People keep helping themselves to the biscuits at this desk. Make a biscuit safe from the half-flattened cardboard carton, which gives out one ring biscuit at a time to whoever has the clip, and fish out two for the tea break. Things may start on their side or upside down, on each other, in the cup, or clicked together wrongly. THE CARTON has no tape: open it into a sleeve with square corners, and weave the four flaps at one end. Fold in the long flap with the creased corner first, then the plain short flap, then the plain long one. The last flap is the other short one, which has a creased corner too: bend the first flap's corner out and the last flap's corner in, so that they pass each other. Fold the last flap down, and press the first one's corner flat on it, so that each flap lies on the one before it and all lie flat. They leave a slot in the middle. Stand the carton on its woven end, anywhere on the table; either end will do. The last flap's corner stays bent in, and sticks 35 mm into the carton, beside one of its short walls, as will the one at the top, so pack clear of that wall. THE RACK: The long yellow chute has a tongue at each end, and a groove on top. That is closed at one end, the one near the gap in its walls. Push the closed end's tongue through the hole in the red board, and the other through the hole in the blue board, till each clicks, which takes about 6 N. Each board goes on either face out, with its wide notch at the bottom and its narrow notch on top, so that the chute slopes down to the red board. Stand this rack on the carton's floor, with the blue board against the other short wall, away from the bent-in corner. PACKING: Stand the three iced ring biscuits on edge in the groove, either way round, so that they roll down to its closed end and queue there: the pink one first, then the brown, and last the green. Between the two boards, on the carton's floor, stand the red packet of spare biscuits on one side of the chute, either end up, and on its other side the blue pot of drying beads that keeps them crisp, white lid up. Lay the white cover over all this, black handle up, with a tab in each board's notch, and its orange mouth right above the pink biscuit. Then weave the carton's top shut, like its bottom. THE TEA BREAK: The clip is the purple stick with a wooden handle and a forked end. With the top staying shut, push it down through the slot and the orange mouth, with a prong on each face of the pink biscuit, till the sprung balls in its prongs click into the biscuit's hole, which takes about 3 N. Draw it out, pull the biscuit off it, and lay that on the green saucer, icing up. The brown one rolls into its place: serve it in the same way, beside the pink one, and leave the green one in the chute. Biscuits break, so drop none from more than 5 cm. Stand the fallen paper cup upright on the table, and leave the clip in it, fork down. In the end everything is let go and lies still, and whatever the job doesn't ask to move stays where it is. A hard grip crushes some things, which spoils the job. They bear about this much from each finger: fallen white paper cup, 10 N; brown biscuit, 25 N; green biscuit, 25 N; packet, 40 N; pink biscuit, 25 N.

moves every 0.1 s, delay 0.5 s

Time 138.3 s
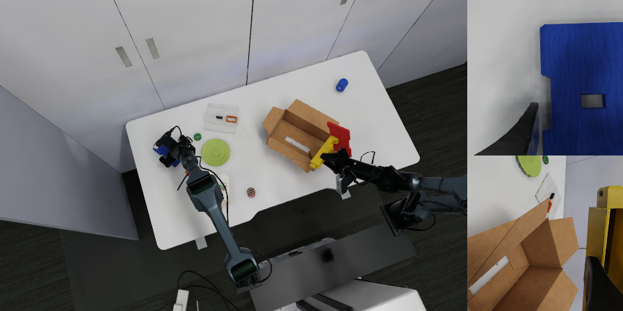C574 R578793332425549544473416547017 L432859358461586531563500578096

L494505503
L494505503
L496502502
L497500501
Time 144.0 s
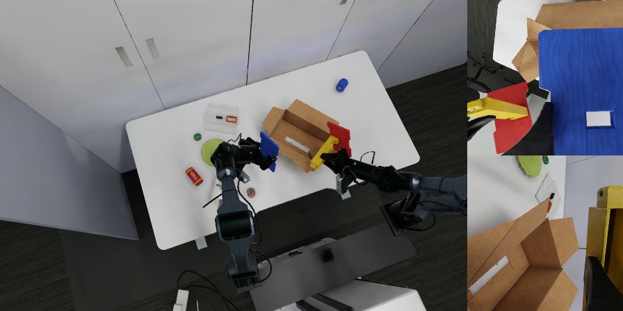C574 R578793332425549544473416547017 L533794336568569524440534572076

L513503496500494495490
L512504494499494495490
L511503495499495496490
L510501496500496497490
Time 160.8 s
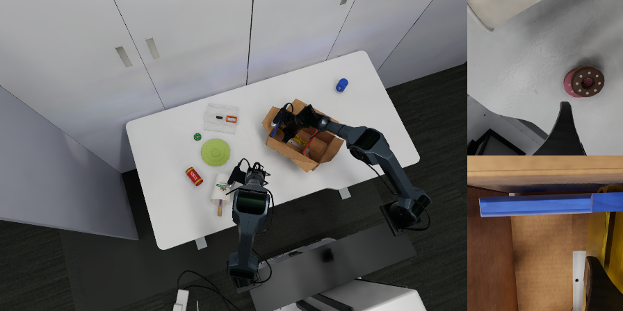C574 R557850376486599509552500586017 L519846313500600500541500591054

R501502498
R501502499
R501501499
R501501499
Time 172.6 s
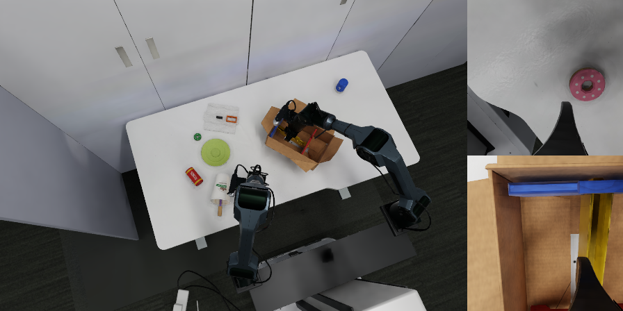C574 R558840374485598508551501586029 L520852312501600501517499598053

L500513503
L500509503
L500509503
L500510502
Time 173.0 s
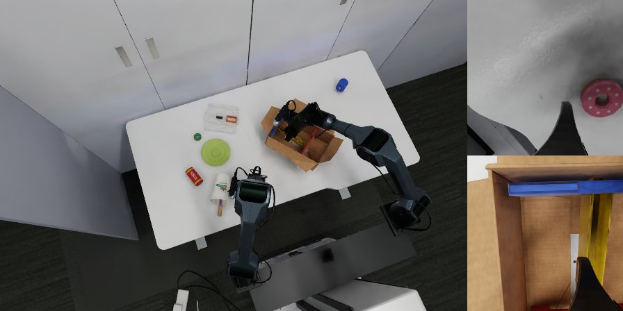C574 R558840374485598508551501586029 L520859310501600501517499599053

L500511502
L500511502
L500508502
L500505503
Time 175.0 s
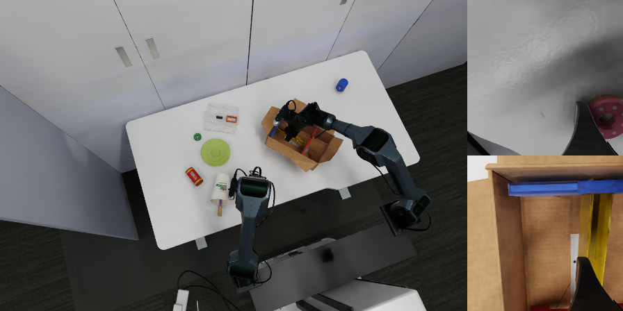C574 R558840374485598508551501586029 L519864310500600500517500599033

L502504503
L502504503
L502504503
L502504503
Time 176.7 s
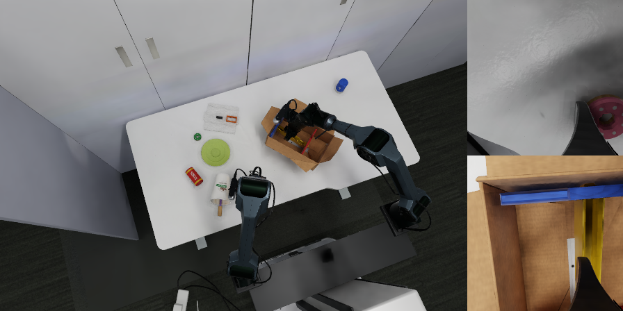C574 R557839377481597516559498581029 L519864310499600500516500599033

R475464510510509523500 L501488504
R474462506509508525500 L501472505
R474461502507506526500 L499462520503500496500
R474459499506505526500 L497458532505499493500
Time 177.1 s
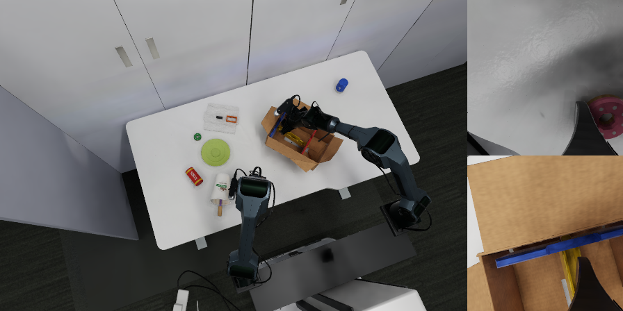C574 R551832383467589533571500570029 L519864310499600500516500599033

R475458496505503526500 L495458542508499490500
R476456493503503527500 L495457548511499489500
R477456489501501528495 L495455549513501489500
R478456485500499528495 L495453549514502488500
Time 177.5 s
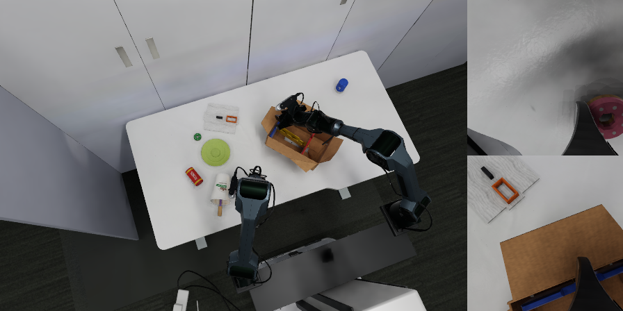C574 R545823386454577543577511563029 L520859313500600503517497598033

R480462483499497525500 L496456542513503490500
R483467483499497521500 L498459535512503491500
R485471483499497519500 L498462530511503492500
R489479488500497514500 L500473519507502494500
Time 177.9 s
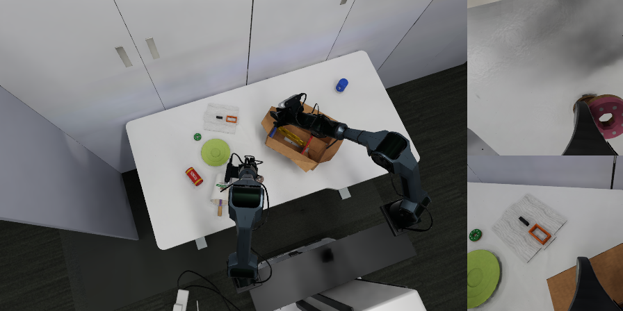C574 R539812384438561549575529560028 L517847328510599514514485598033

R490481487499497514500 L501472519508503495500
R491481485498496515500 L502469522509503495500
R491479482498495517500 L502463528511504495500
R491477481498495518500 L504459530511503495500
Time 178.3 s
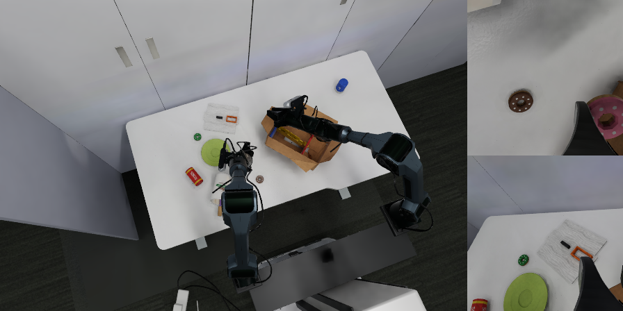C574 R533801379423543547564549559025 L515833343521593530513467593033

R492477480498495518500 L505458529511503495500
R492478479497494518500 L506458529511504495500
R494482485498495513500 L506470519507503496500
R495486491500497508500 L507469517507504496500
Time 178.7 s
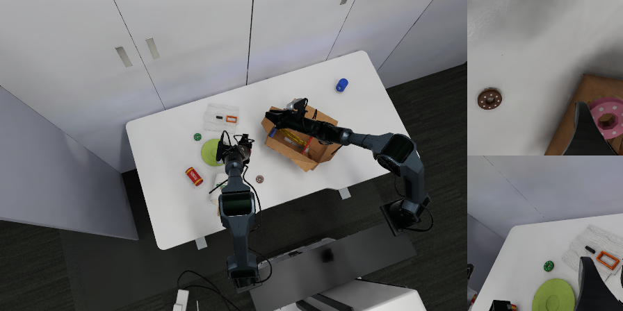C574 R532798376418535545557558558025 L514826350525589537514459590033

R496490495501498504500 L508466518508504496500
R497492496501499503500 L509462521509504496500
R497492497501499503500 L507468517507503497500
R497492497502499503500 L506471513506503497500
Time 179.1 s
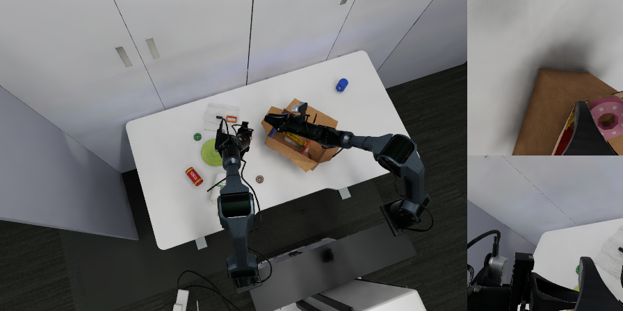C574 R530794371411523540544570557025 L514815360529583547514448584033

R498493498 L506474510506503497500
R499495499 L507475509505503497500
R500498499 L506477507505503498500
L505479506504503498500
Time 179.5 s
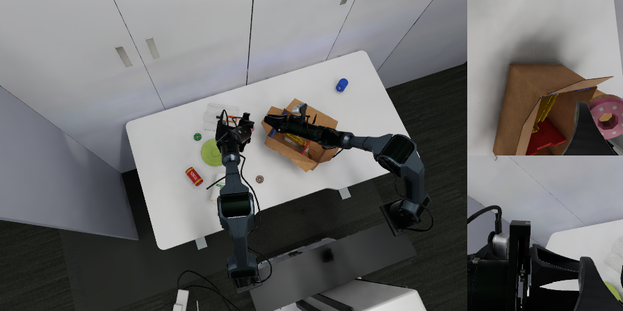C574 R530793369410520539541571557025 L516806367534578553514440578033

L505482504503503498500
L505482504503503498500
L505484503503502498500
L504485503503502499500
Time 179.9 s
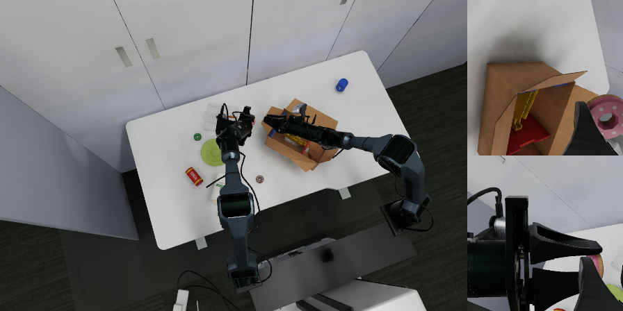C574 R529791369409517538538572558025 L517800371536574557515435575033

L504485503503502499500
L504486502502502499500
L503489500
L503491499
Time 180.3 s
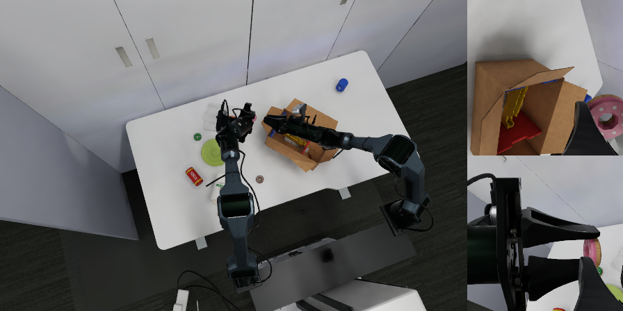C574 R529791368409517538538571559025 L518797373537572558515433573033

L503493498
L503493498
L503493498
L502493499
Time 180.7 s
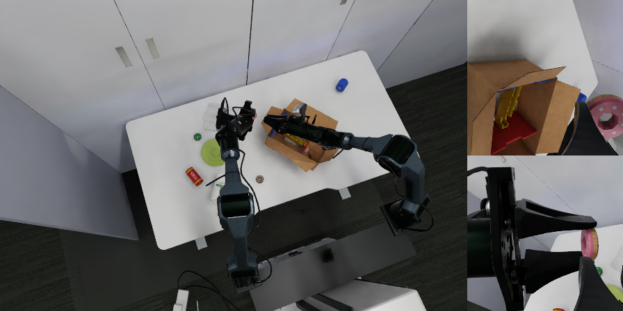C574 R529791369409517538538571559025 L518795374538571560515432572033

L501494500
L500496500
L500498500
hold
hold
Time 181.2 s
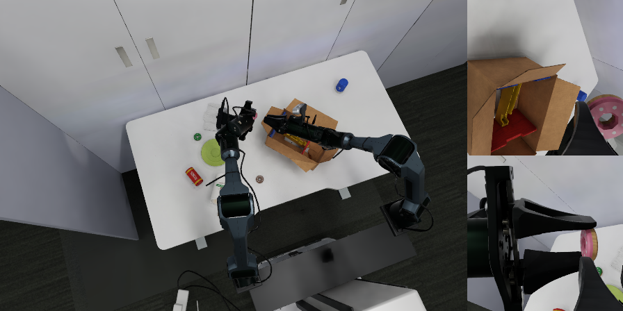C574 R529791369409517538538571559025 L518794374539571559516432572033

hold
R491501504
R485501507500500499500
R481502509
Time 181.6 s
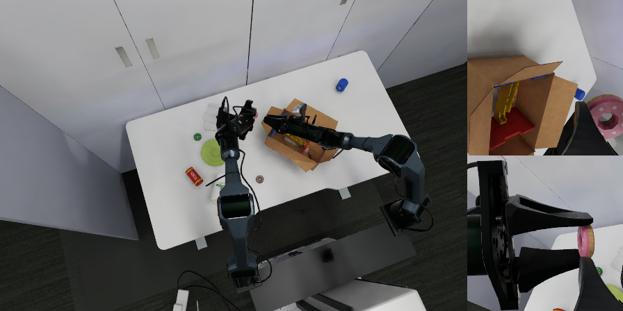C574 R529791369409517538538571559025 L519793374539571559516432571033

R485506508499501497500
R488508507498501497500
R490509506498501497500
R490508506
R493507505
R494507505
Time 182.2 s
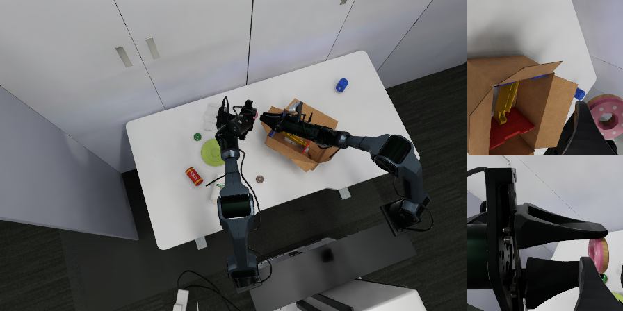C574 R524789370409516538538570560025 L519793374539571559516432571033

R493507505
R492508505
R493507504
R496507503
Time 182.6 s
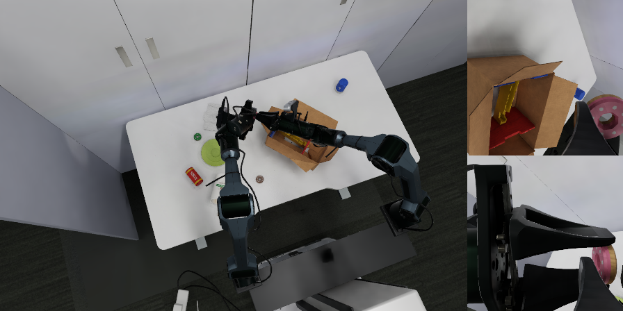C574 R521790372409517538539570560025 L519793374539570559516432571033

R498506502
R499506502498500499483
R499506502499500499483
R499506502499500499492
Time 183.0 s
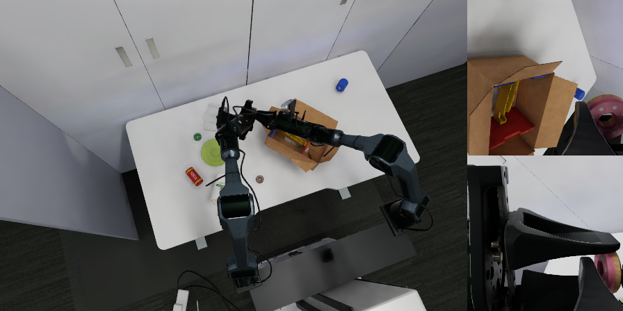C574 R519791373409517539539570560025 L519793374539570559516432571033

R498503501
R499503501
R500503501
R501503501
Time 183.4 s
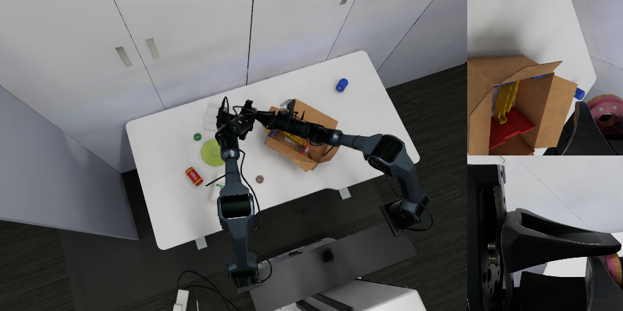C574 R519791373410518539539570559012 L518793374539570559516432571033

R501503501
R501503501
R501502500
R500502500
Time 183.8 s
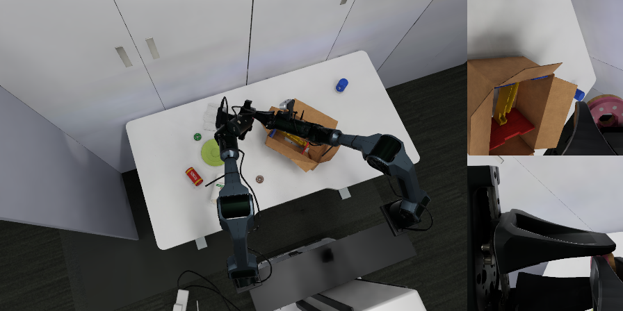C574 R518792373409518539539571559008 L518793374539571559515432571033

R500502500
R501502500
R500502500
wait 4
L501500500500500500514
L501500500500500500513
L500500500500500500508
R500495500 L497500500
R500495500 L497500500
R500495500 L497500500
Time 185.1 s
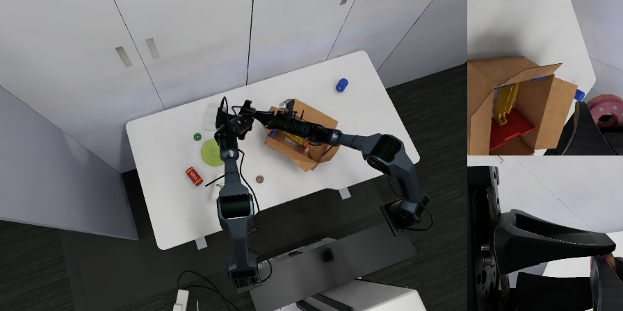C574 R518792373410518539539571559008 L518793374539571559516432571038

R500495500 L497500500
R500495500 L497500500
R500495499 L491490491500499500508
R500496499 L486479483500499500508
R500496499 L487480482500500500505
R500496500 L487481476498502500500
R500497500 L486485470496503502500
R500498500 L488488469496503502500
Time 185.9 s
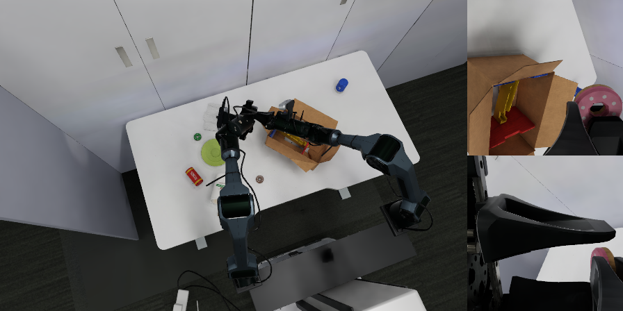C574 R519794373410520539541570558008 L519792373539570559516431571049

R504504510502503495500 L488501465491505504500
R508511519503506489500 L488514462487507506500
R509514522504507487500 L489520463486507507500
R512516526503508485500 L488523460485507507500
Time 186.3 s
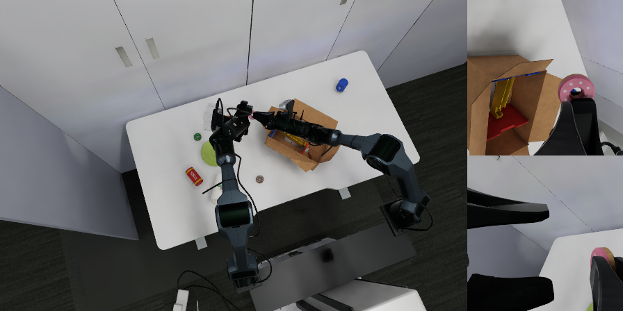C574 R519793373410519538540570559008 L513783368539569561514430570053

R513517527503508484500 L487522458484506508500
R513518525502507484500 L487520460484506508500
R515520523502506483500 L485520458483505508500
R517523522501505481500 L485521456482505507500
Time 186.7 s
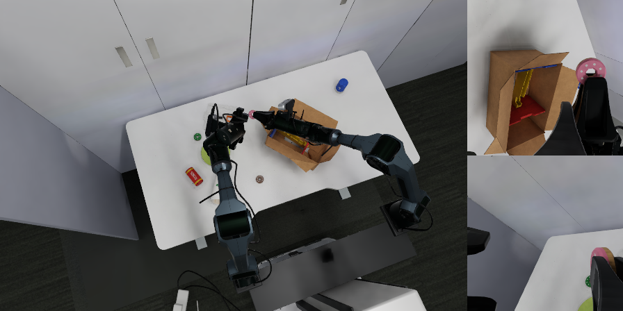C574 R519795375412523540545566561008 L510783359538575554520436574053

R516524519500505482500 L486519460484505506500
R519527518499504480500 L492526467484505506500
R522529518498504478500 L498533472484504505500
R523528515497502478500 L506540482485503504500
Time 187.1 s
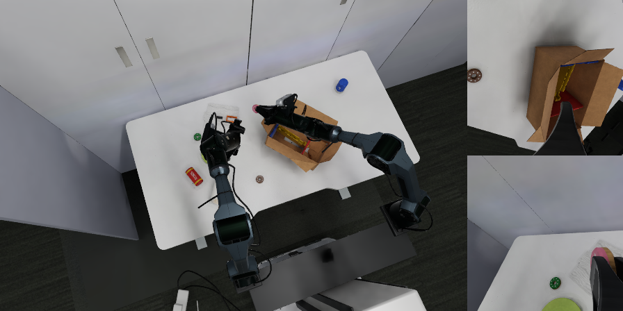C574 R523798382419534548558554561008 L506788348535585541529449581053

R523526511496501478500 L514546491486503502500
R521524508496500480500 L516545497489502501500
R519522504495499482500 L517545499491502501500
R519521502494498483500 L518545499492502502500
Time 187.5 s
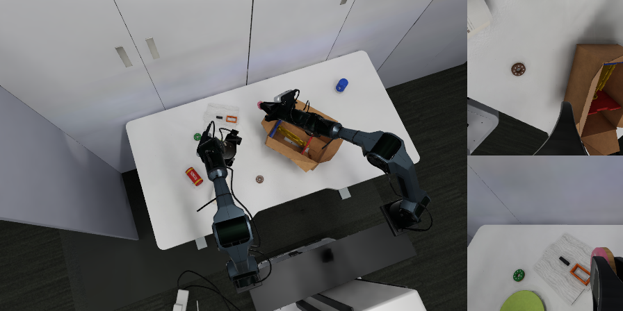C574 R528803388429548551570540560008 L502793338530592526534464587053

R520521500493497483500 L519546499492502502500
R514517500494499488500 L513533497494501502500
R514516498494498489500 L513533495494501502500
R515516496493497488500 L514536494493502502500
